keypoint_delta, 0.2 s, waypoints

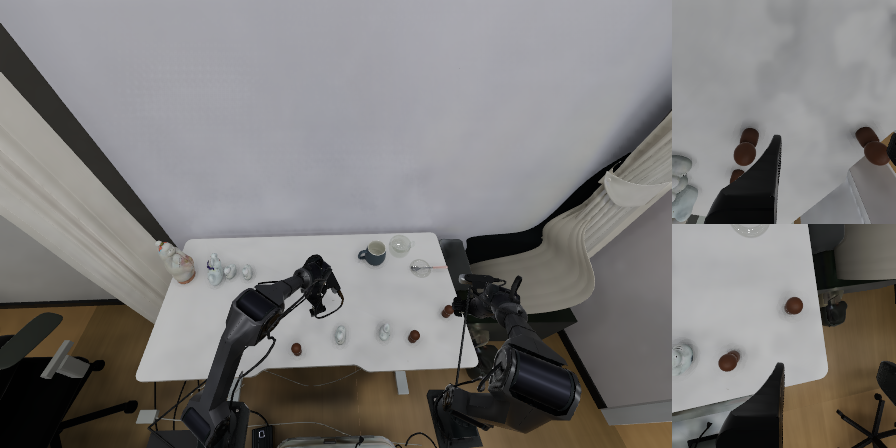R 427 824 323, 13 96 25, 99 -10 -13, 80. L -89 933 394, -20 98 -6, 43 3 -90, 90. Camera 1057, 0 78 63, 100 -1 0

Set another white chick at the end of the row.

R499500500506500499497500500 L535508477477498493506499514
